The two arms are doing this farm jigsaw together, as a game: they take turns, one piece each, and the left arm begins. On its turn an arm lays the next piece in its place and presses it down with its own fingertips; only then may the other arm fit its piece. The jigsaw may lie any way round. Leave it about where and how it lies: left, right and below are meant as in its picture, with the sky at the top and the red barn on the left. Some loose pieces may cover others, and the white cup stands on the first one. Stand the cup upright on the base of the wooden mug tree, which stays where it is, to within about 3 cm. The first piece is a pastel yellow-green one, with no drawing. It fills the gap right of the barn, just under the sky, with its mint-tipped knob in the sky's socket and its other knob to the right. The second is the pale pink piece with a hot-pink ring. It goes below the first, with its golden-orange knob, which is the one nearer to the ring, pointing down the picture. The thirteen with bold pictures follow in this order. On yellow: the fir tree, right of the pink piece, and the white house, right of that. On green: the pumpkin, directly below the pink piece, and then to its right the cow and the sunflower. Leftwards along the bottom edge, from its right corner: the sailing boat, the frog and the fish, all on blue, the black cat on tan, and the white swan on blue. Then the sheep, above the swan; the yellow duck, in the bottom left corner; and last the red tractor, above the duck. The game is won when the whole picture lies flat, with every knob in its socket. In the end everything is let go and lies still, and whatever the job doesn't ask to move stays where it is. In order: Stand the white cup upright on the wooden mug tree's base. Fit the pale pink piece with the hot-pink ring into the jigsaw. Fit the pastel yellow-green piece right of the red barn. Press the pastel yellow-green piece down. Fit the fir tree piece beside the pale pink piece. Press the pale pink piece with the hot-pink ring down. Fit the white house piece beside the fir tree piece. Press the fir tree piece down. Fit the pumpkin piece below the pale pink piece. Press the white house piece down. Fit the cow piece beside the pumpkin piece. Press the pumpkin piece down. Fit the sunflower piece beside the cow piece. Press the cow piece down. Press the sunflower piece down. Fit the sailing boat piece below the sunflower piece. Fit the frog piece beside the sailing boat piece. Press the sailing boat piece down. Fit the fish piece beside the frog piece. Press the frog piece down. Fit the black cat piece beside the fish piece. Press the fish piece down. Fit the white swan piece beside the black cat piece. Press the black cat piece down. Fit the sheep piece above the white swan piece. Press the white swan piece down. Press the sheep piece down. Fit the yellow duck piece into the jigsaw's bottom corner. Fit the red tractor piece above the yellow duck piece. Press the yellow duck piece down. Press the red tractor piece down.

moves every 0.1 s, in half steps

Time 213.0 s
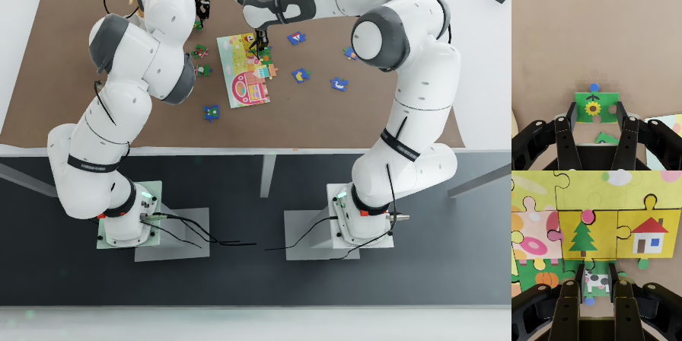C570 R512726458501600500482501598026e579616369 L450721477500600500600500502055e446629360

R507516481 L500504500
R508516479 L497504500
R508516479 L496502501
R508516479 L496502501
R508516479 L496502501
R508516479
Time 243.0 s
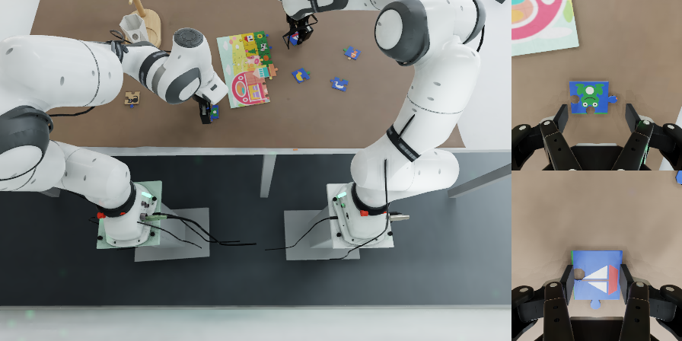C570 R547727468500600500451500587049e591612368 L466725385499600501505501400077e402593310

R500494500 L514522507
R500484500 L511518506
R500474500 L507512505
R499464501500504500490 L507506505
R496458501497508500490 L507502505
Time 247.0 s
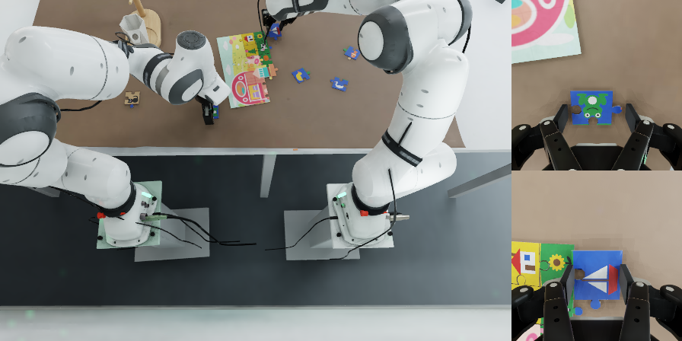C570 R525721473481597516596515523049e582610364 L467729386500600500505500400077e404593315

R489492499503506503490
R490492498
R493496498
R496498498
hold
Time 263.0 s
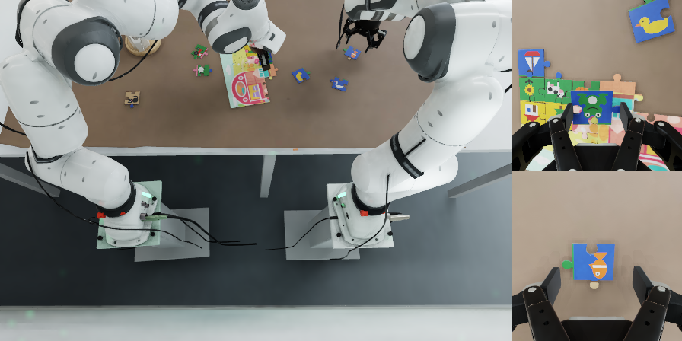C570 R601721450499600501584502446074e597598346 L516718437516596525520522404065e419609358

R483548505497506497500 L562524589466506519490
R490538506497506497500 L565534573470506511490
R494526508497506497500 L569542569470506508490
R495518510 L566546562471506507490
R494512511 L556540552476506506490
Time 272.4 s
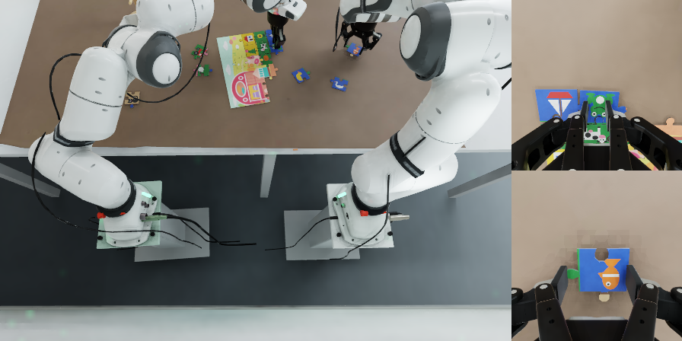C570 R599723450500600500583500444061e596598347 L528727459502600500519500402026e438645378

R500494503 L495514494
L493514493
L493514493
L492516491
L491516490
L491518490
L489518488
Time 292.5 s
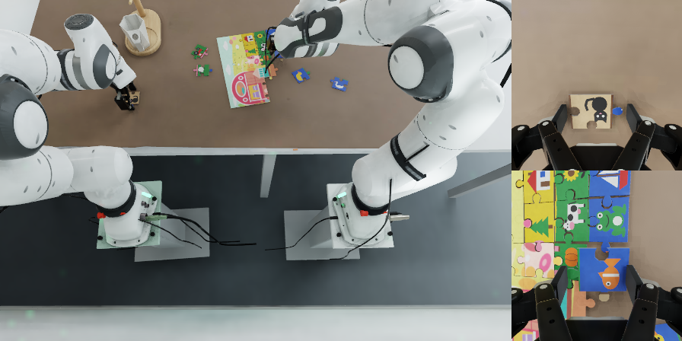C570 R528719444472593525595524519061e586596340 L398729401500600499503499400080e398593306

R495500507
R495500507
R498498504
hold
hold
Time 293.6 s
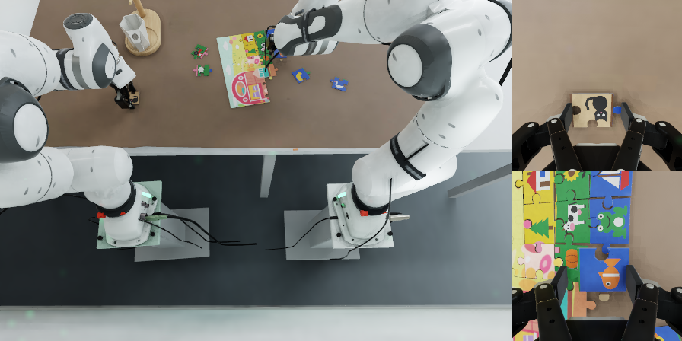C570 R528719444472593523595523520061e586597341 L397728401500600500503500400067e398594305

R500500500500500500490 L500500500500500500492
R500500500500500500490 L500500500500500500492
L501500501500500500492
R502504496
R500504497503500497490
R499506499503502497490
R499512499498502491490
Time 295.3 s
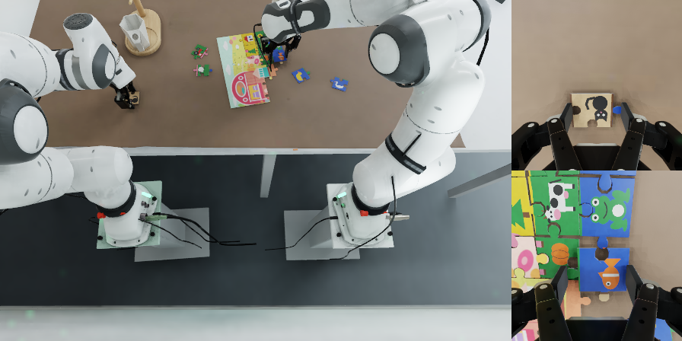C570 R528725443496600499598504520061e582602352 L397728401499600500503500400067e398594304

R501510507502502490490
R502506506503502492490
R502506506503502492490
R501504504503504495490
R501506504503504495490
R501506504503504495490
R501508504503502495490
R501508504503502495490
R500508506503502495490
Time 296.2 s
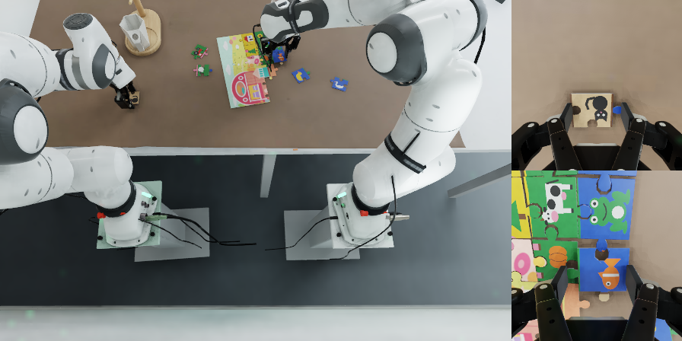C570 R528726444498600499598503520061e581603353 L397728401499600500503500400067e398594304

R500508506503502495490
R500508506505502493490
R500508506505502493490
R500506506506502495490
R500506506504502496490
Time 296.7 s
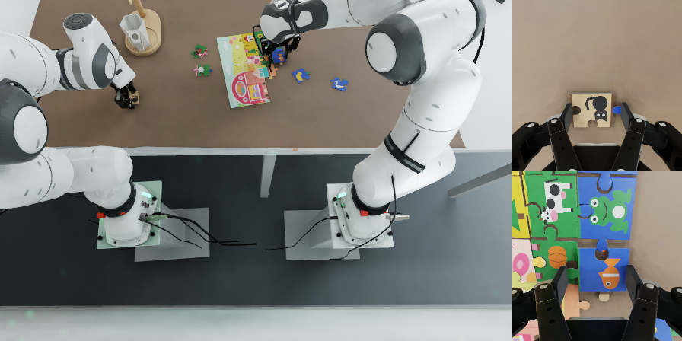C570 R528726443498600498598502520061e581603354 L397728401499600500503500400067e398594304

R500506506504504496490
R500506506504502496490
R500506506504502496490
R497506505
R498504504
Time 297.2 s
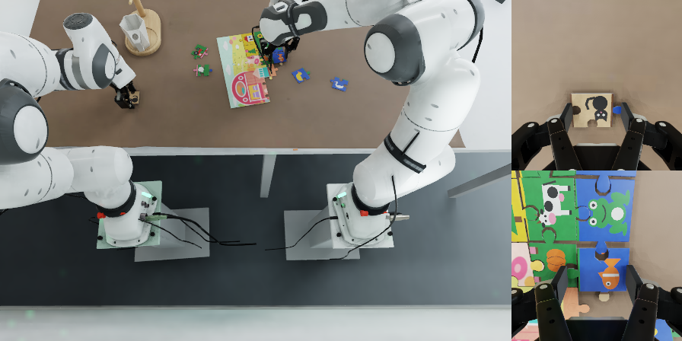C570 R528727444500600500598500519061e580604354 L397728401499600500503500400067e398594304

hold
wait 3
R500498500 L500496500
L500492500
L500484500
L499480499
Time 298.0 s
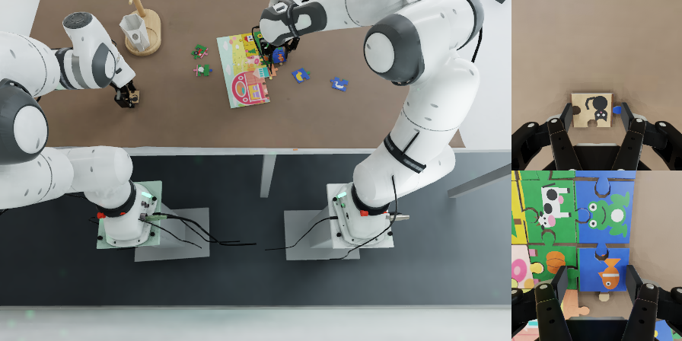C570 R528727444500600501598500519061e580604354 L398727402499600501503501400067e398594304

L499476496
L499472493
L498470491
L496468490
L498472489
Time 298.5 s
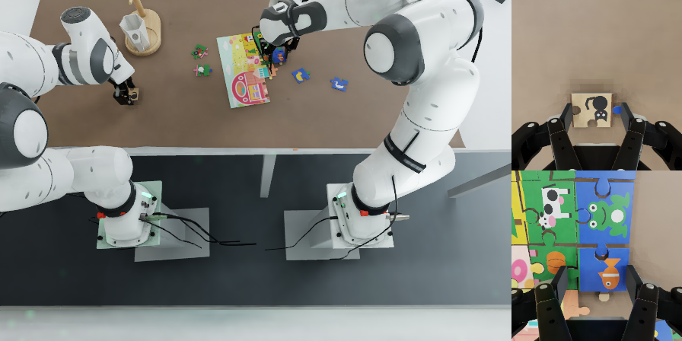C570 R528727444500600501598500519061e580604354 L398724402499600500503500400067e398594303

L498478489
L498484489
L498488489
L498492489
L498492491
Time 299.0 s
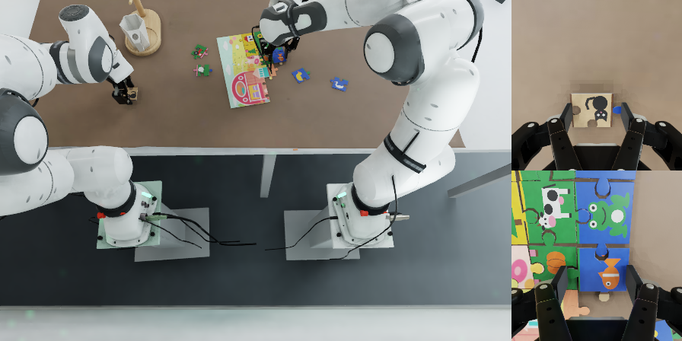C570 R528727444500600501598500519061e580604354 L398723401499600500503500400067e398594300

L498494494
L498496494
L497500497
L497502497
L500504497
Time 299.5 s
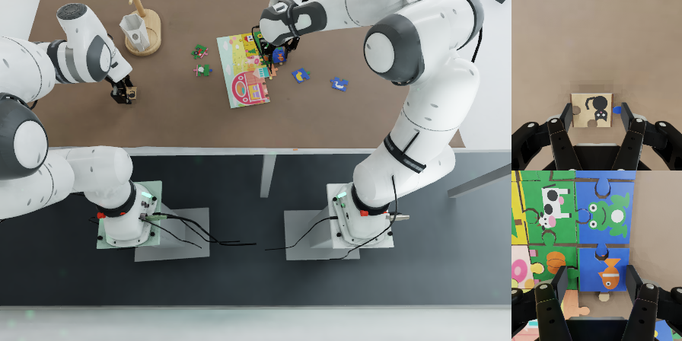C570 R528727444500600501598500519061e580604354 L397721401499600500503500400067e398595299

L500504497
L500504497
hold
hold
hold
hold
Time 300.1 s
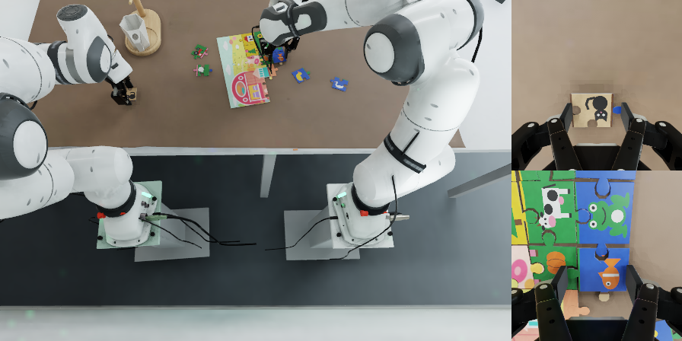C570 R528727444500600501598500519061e580604354 L397722400500600500503500400067e398595299

R500498500500500500514
R500498500500500500509
R500498500500500500509
hold
hold
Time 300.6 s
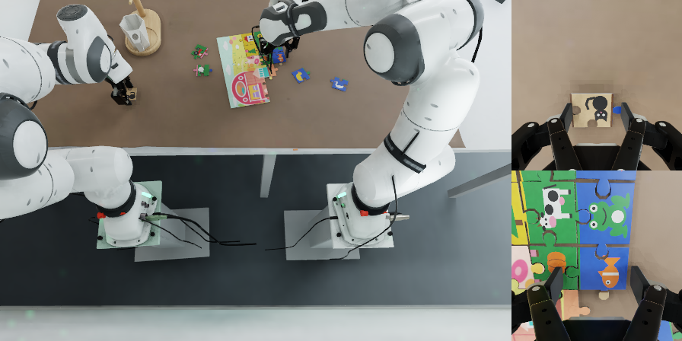C570 R528727444500600501598500519070e580604354 L397722400500600500503500400067e398595299

hold
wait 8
R501488499
R501478499
R502476506
R505478512
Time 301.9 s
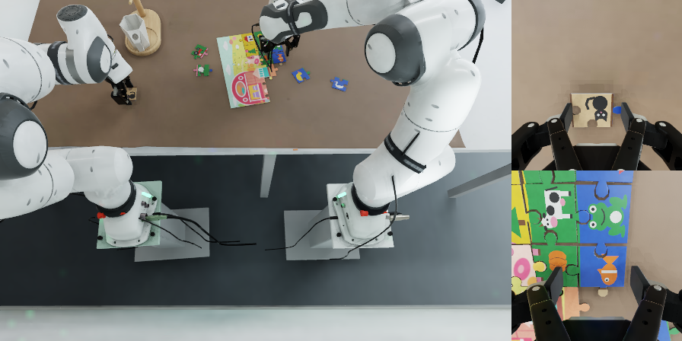C570 R528725445500600501598500518070e581603353 L397722401500600500503500400067e398595299

R506484516
R506490519
R505498514500500500460
R501504510500498500460
R500510506499498501460
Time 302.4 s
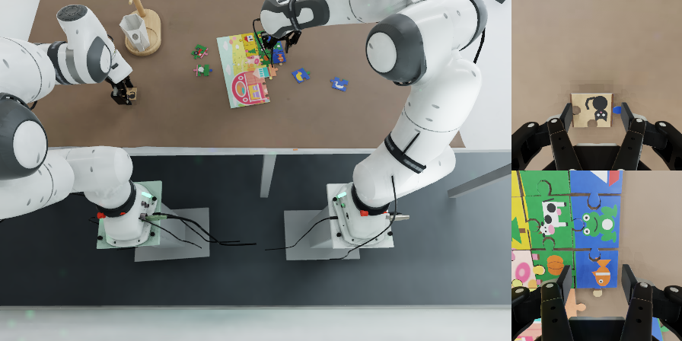C570 R529722447500600501598500517046e581603353 L397722401500600500503500400067e398595299

R498514504499498501470
R498518504499498501486
R498522504499498501494
R496524504
R496526504
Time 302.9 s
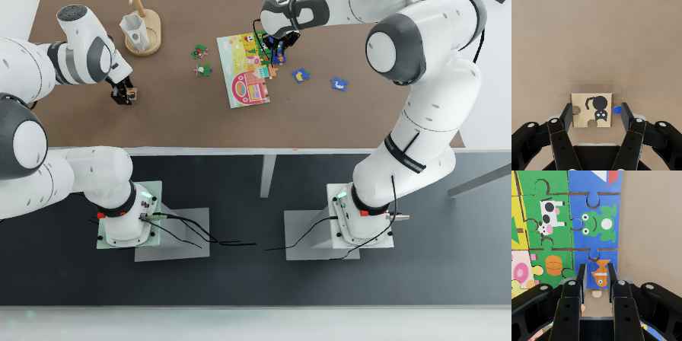C570 R529723447500600501599500517023e581603354 L397722401500600500503500400067e398595299

R497526505
R495526507
R495526507
R494526508
R495524507
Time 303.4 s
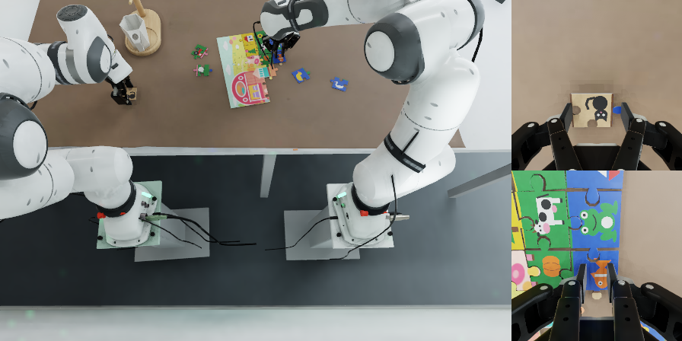C570 R530725446501600499598499517023e581604355 L397722401500600500503500400067e398595299

R497524505
R499522501
R500522500
R503520497
R503520495
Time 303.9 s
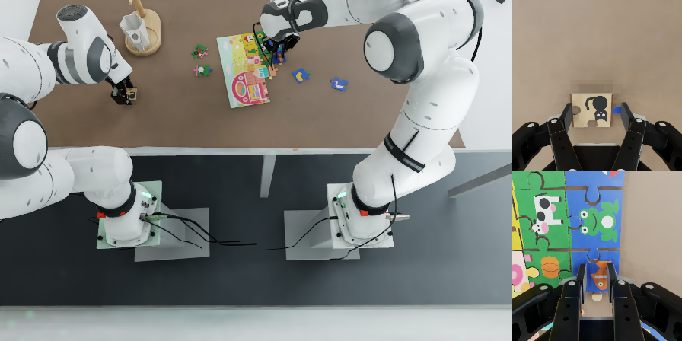C570 R530726446501600499598500517023e581604355 L397722401500600500503500400067e398595299

R503518497
R503518497
R503518497
R503518497
R503516497
R503516497
R502516496
R503516495
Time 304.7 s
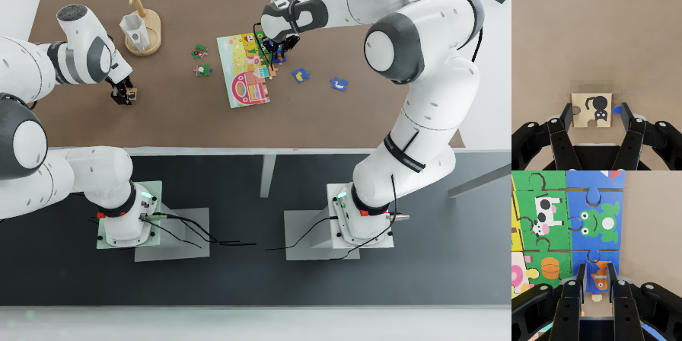C570 R529726446500600500598500518023e581604355 L397722401500600500503500400067e398595299

R503516495
R503516495
R503516495
R503516495
R503516495
R500502500 L510494502
R497488505 L521488503500500497490
R497474508 L550486509499498496490
R495460510 L579486511499496493490
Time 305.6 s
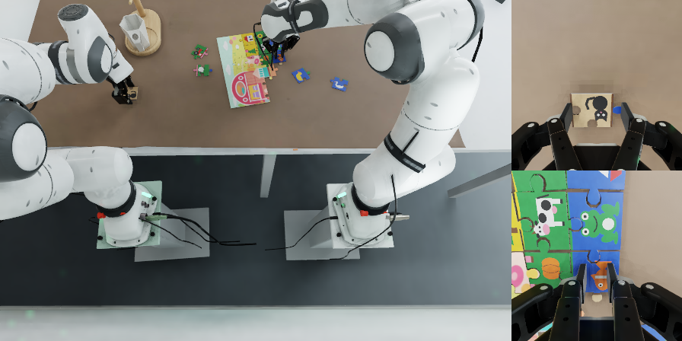C570 R529726447500600501598500518023e581604354 L400721401500600501502501400067e398595298

R508458503500502500500 L601488515498494491490
R522460494499506499500 L614490514496492490490
R532466485499508499500 L614492517495492488490
R551474473497514500517 L614498517494492487490
R566480463497518500517 L615502518492492485490
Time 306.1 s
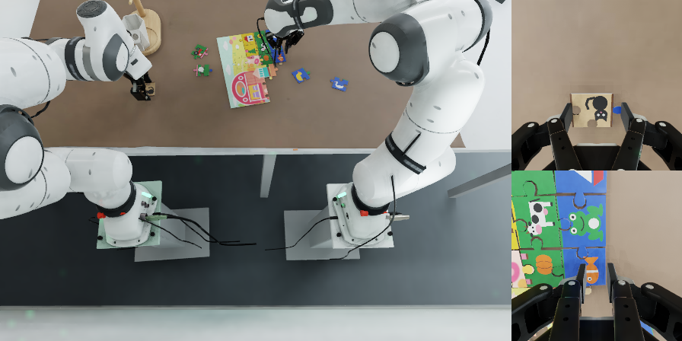C570 R534722447501600501599499515030e583602352 L416718403504600504503503400067e397595298

R577482454499522501517 L619508520491492487490
R555482459499520501500 L592514520491492490490
R555482457500522503517 L594516521491492490490
R558484454501526504517 L599518525489492488490
R571486451501530507516 L613516525491492487490
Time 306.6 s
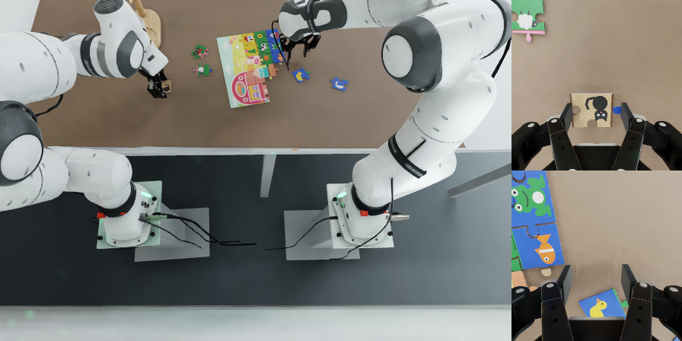C570 R547721441503600500600497505055e586598345 L430717404509600503505503400067e398594302

R558486460501524507500 L596516522491492490490
R562484459502526506517 L602518522491492490490
R564482457502526506517 L606518521491492487490
R572484452501530504517 L618518521491492487490
R555484459501524504505 L599518519491492490490
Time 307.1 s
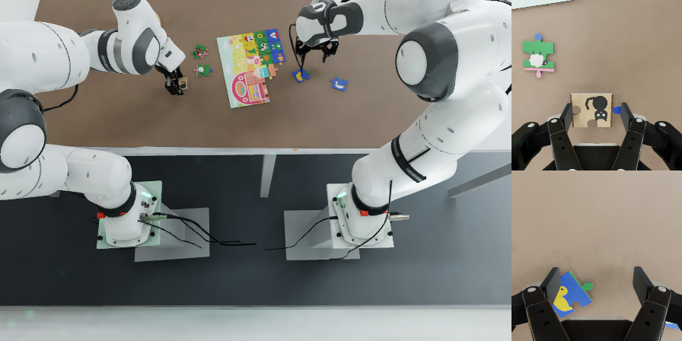C570 R561721435503600500600497493075e590595338 L444717407513599503507502400067e399593308

R558484460502526506500 L605520519489492488490
R558484460502528506500 L611520520491492487490
R568484456502530506500 L623520522491492484490
R550484466502524506500 L602520516491492487490
R544484469504522507500 L607520515489492488490
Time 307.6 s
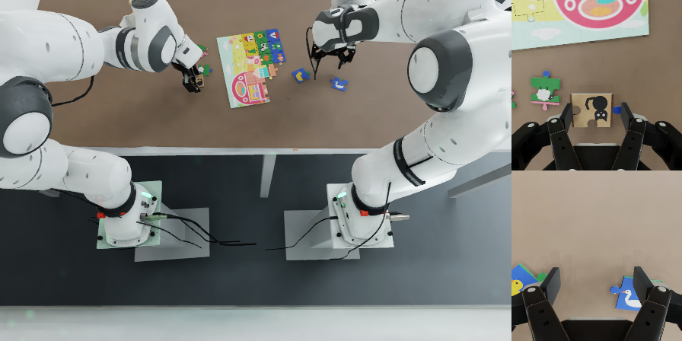C570 R574721429503600499598497481075e594593331 L458717409518598504508502400067e401593315

R540484470504522507500 L611520517489492488490
R546484467504524507500 L624520519491492487490
R534484475502520506500 L604520515489492488490
R530484476502518506500 L607522512489492488490
R524484479502518506500 L611522514488492487490
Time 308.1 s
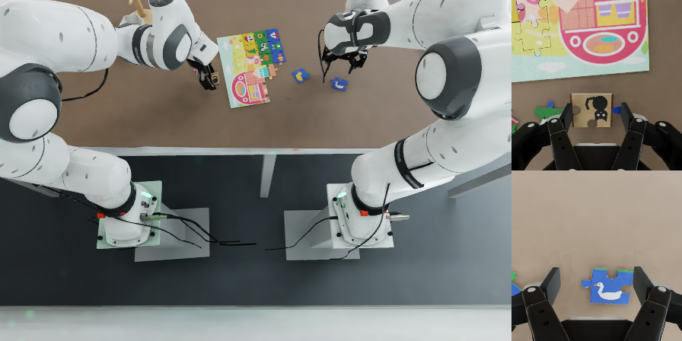C570 R583721424503600499596497473075e595592326 L471716412521598504510502401067e404593323

R527484479502518506500 L624522516490492485490
R518484484502516506500 L604522512489492488490
R515484487504514507500 L608524511489492488490
R509484489505512506500 L611524514489492488490
R509486489504512504500 L624522516491492487490
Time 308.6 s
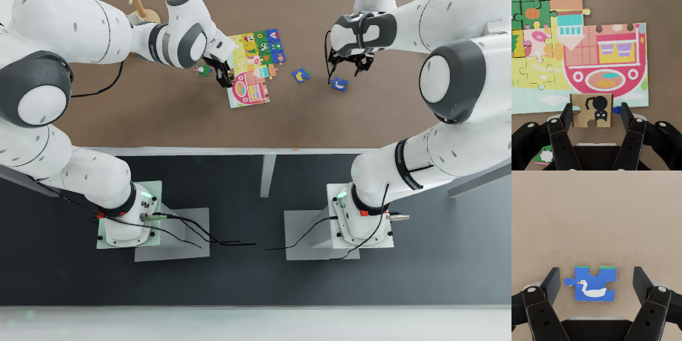C570 R587721422503600499595497468075e596591323 L486716414527596504513501401067e406595330

R505486490504512504500 L601524512491494490490
R500484494502510506500 L605526514491494490490
R497484497504508504500 L608528517491494490490
R496484498504508504500 L611526517491494490490
R494484500502508506500 L615526516491494490490
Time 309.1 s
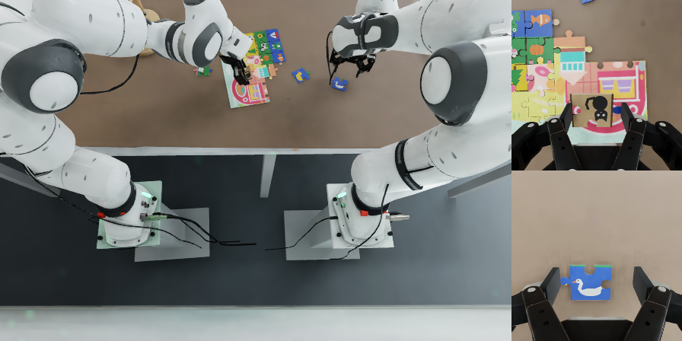C570 R588721421503600499594497466075e597591322 L500716416532595505514500401067e410597338

R494486500502508506500 L610528512491494490490
R493486498502506506500 L600528513492494491490
R495490497 L580528509491494492490
R495494497 L569528509490494495490
R495498497 L562526507490494495490
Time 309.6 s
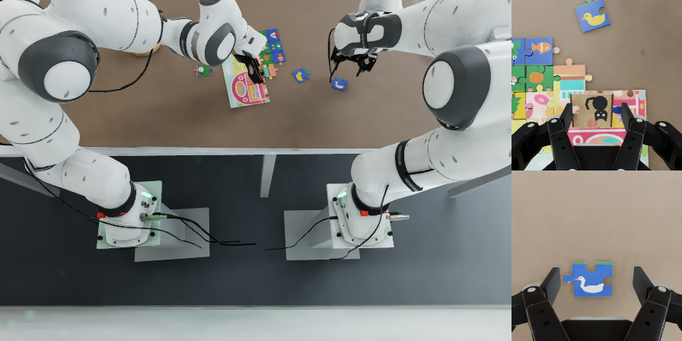C570 R588719421500600501593500463075e597591320 L511716417535594505515499401067e413600344

R496502498 L559526507492494494490
R496504498 L555526505492496494490
R497502500 L552528505492496497490
L551530503492496497490
L552530505492494497490
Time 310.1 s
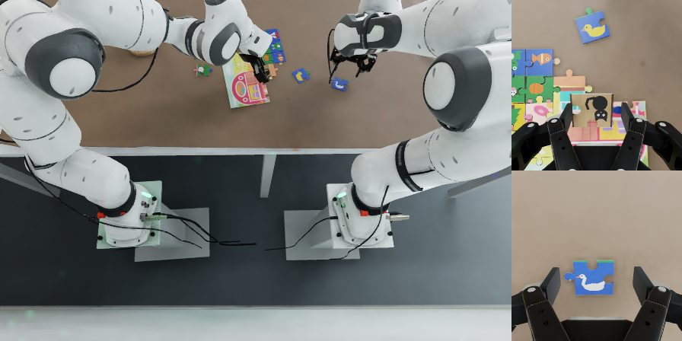C570 R588719421500600501593500463075e597591320 L516716418536593505515499401067e415601346

L549530504492494497490
L542530505492494497490
L537530505492496497490
L531530505492496497490
L530528503493496498490
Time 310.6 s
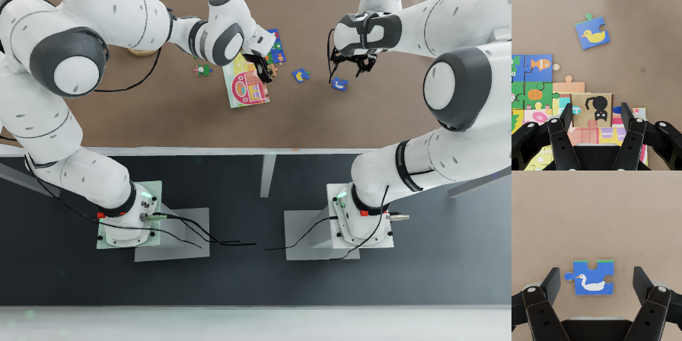C570 R588719421500600501593500463075e597591320 L518717418537593505516499401067e416602348

L528528502493496498490
L528528502493496498490
L525526502493496498490
L517524501493498498490
L510518502
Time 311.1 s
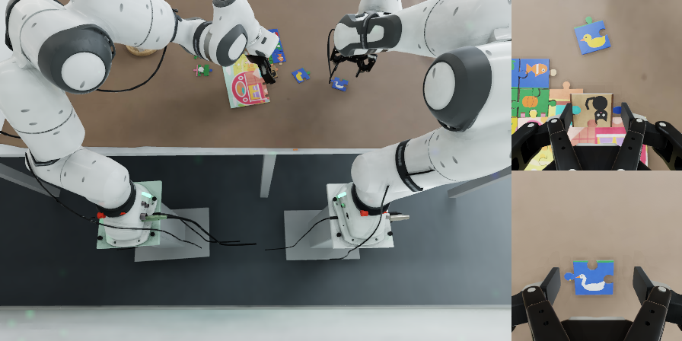C570 R588719421500600501593500463075e597591320 L521719418538593503517496402067e417604351

L503508500
hold
L495494497
L495492497
L493494495
L493494495
L493494495
L493494495
L493494495
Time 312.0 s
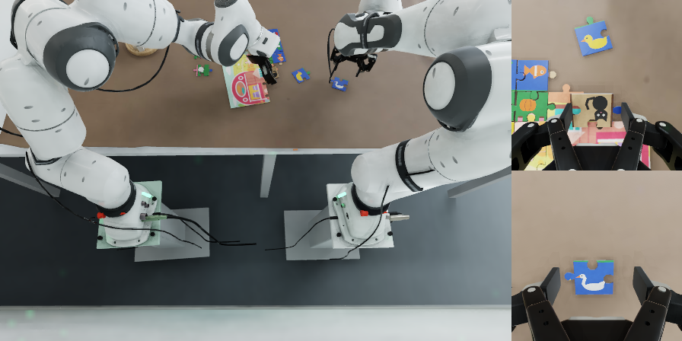C570 R588719421500600500593500463075e597591320 L522721419538592502518495402067e418605353

L493494495
L493496495
L492500494
L492502494
L495502494
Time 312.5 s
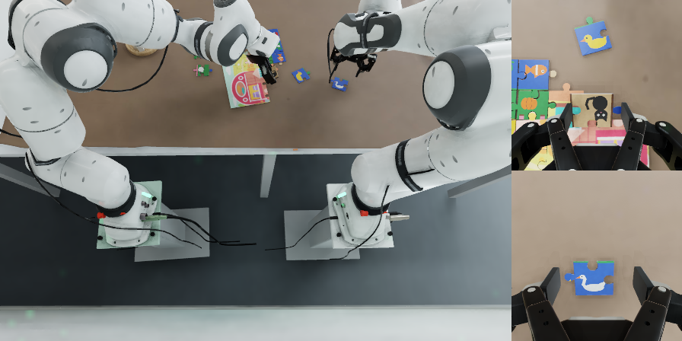C570 R588719421500600500593500463075e597591320 L522720419538593502518495402067e418605352

L497502497
hold
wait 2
R492506491 L505500506500500506490
R483512481 L511502512499500508490
R475528472501498499500 L520504522500500518490
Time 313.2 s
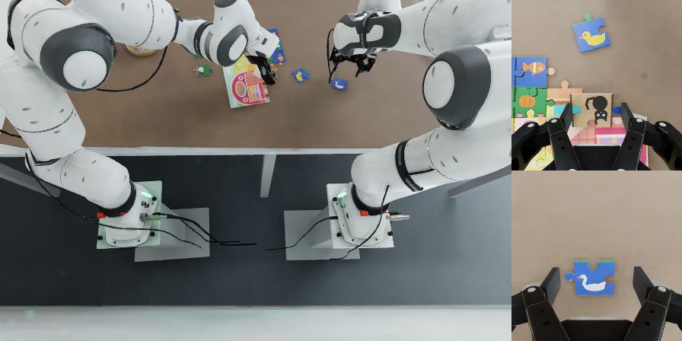C570 R587719421500600500593500464075e597591320 L521720418536593502517496402067e418605352

R470542466 L532506536498500525490
R475548472 L547510550498498534490
R483546481 L561520560496498538490
R489534488 L567532566496498538490
R493522493 L567542569496498535490
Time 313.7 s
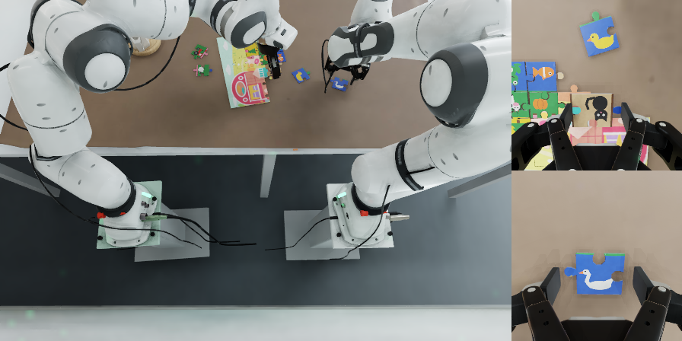C570 R584726417500600499594499467074e596591322 L525717423515599500517498402067e425610355

R493512495 L554544559498498525490
R493508495 L546546555501498523490
R493506495 L538544549502498520490
R495506494 L531536542503498519490
R495506494 L528536534503498513490
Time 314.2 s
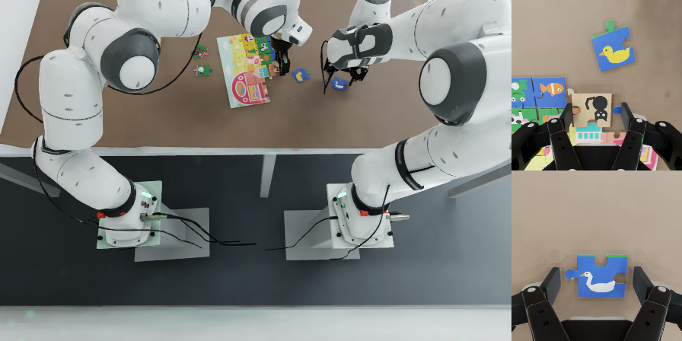C570 R584727417500600500594500465074e596591323 L530721428504600498517498402067e434619362

R498506494 L522538528504498510490
R500502497 L517540525505498509490
R503500497 L513536523505498509490
R504500499 L513532521504498507490
R503500500 L512528519504498507490
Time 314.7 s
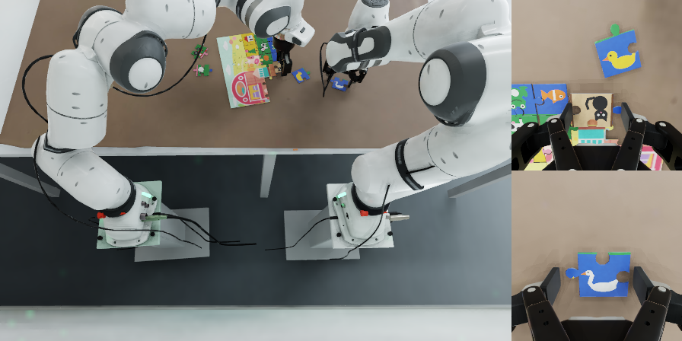C570 R583728416500600501593500464074e596591323 L531724429502600498517498401067e436623363

R503500500 L510526518505498506490
R503502500 L510526518505498506490
R503502500 L510526518505498506490
R504502502 L510528518505498506490
R504502502 L510528518505498506490
R504500502 L512526513504498504490
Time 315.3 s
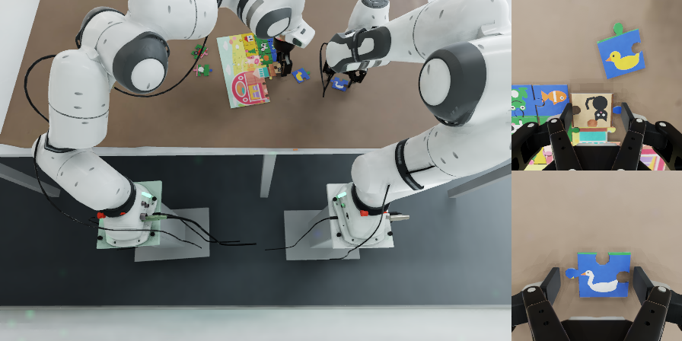C570 R583728416500600501593500464074e596591323 L531725430501600499517498402067e437624364

R504500502 L512520513
R504500502 L509516513
R504500502 L509514513
R504500502 L509514513
R504500502 L509514513
R504500502 L509516513
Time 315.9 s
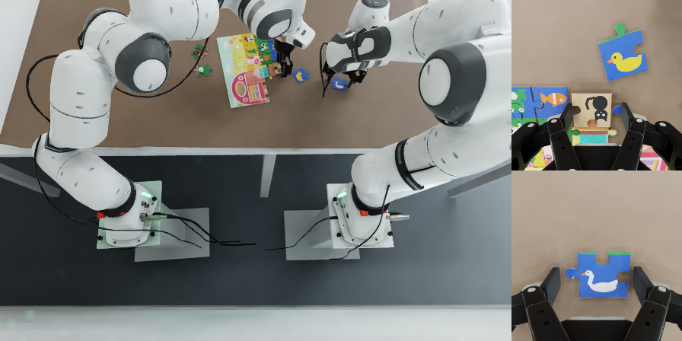C570 R583728416500600501593500464074e596591323 L531726430501600499518499402067e438624364

R504500502 L509516510
L507512507
L504506504
hold
L499496501
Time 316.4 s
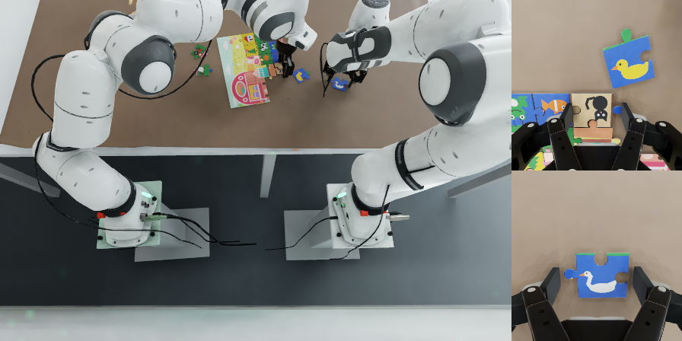C570 R583728416500600501593500464074e596591323 L533728432500600500518500402067e439627365

L497496500
L496498498
L497498497
L497498497
L497498497
L497498497
L497498497
L497498497
L497498497
L497498497
L497498497
L497498497
L497498497
L497498497
L497498497
L497498497
L497498497
L497498497
L497498497
L497498497
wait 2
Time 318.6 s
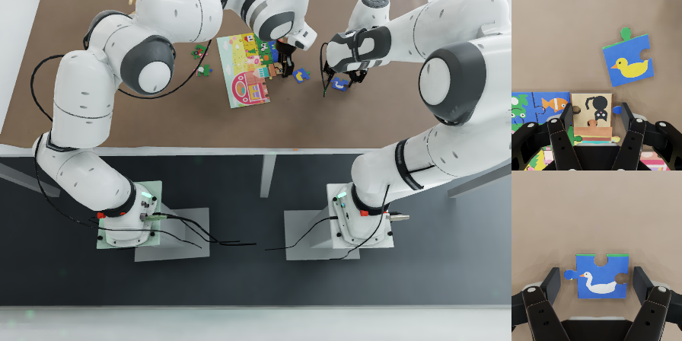C570 R584728417501600501593500464074e596591323 L532728431500600500518500402067e439626364

R499500499499498501480 L499500499500500500514
R499500499499498501480 L500502500500500500509
R499500499499498501480 L500502500500500500509
R500500497499500501492
R500502497499500501492
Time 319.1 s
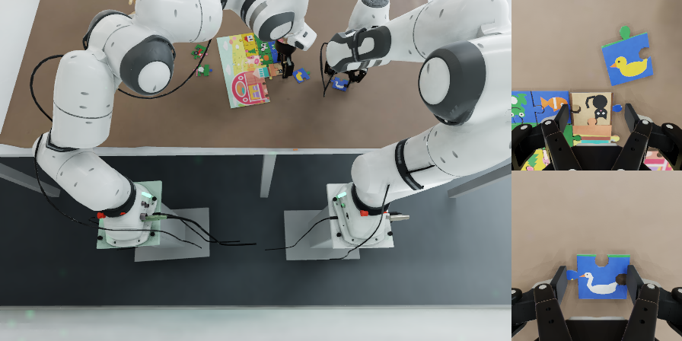C570 R584728417501600501594500465062e596591323 L532728431499600500518500402076e439626364

R500500497500500500492
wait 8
L501490501
L501478501
R499496499 L494472508
R499492499 L485468516
R499482499 L485478513499500501460
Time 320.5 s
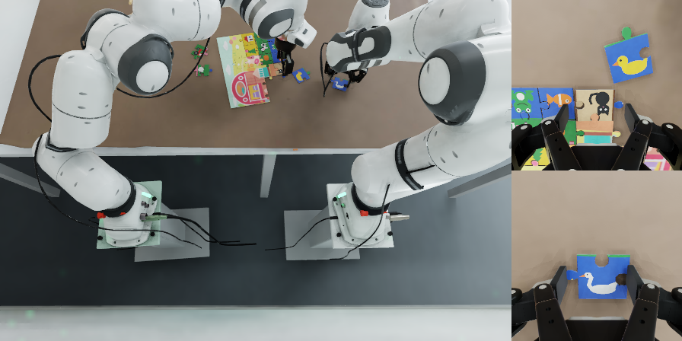C570 R584728417501600501594500465062e596591323 L531725432500600501519501402076e438625364

R500472497 L488488508497502500460
R499462499 L494498502497502500460
R499454501 L499506499497504500468
R499458501 L500506497497504500484
R499466501 L500508497497504500491
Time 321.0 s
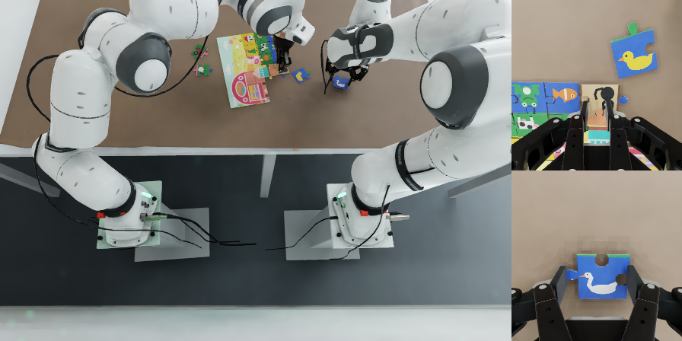C570 R584725416501600499594499465062e596591321 L530725433499600501519501402026e438625364

R499476501 L500510497
R499482501 L501512499
R499484501 L503516500
R497484500 L503516500
R497488500 L504518502
